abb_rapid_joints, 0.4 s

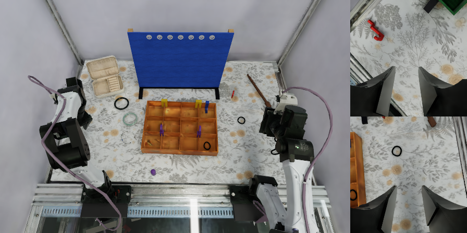R joints -8 41 49 -45 0 0, 228 -336 222, 80 -11 -60, -14 -99 -1, 41. L joints 17 95 69 -57 -22 -32, 262 443 102, -1 43 -90, 78 -56 -27, 39. Camera -176 25 981, 50 0 -87, 0 -100 0
T_ROB_R: MoveAbsJ [-8.0,41.2,49.1,-45.3,-0.2,-0.1], vmax, fine, tool0;
T_ROB_R: g_MoveTo 40.7;
T_ROB_L: MoveAbsJ [17.0,94.9,69.0,-56.8,-22.5,-32.1], vmax, fine, tool0;
T_ROB_L: g_MoveTo 38.7;

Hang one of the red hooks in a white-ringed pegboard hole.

T_ROB_R: g_MoveTo 40.6;
T_ROB_L: MoveAbsJ [12.7,85.7,56.9,-51.9,-38.1,-55.1], vmax, fine, tool0;
T_ROB_L: g_MoveTo 37.8;
